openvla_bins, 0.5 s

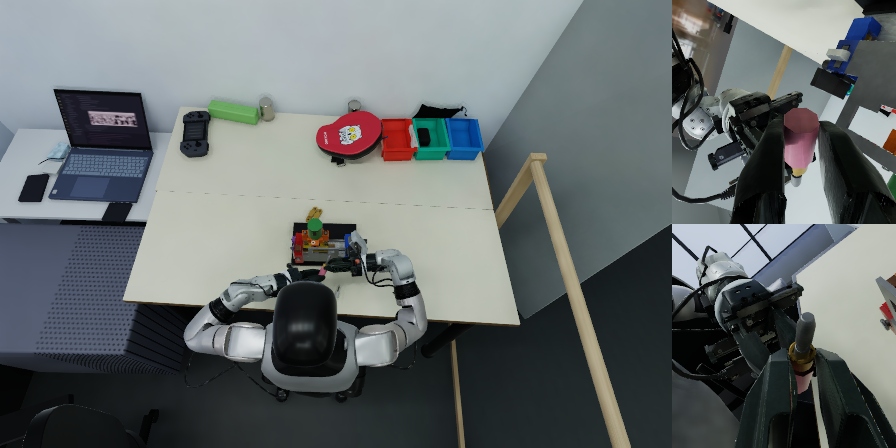R -22 114 1029, -99 9 7, 3 -40 92, 13. L -45 142 1039, 89 -12 45, -44 -52 73, 17. Camera 1126, 2 -48 -88

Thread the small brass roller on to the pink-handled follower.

128 128 128 130 126 129 89 128 128 128 128 128 128 0
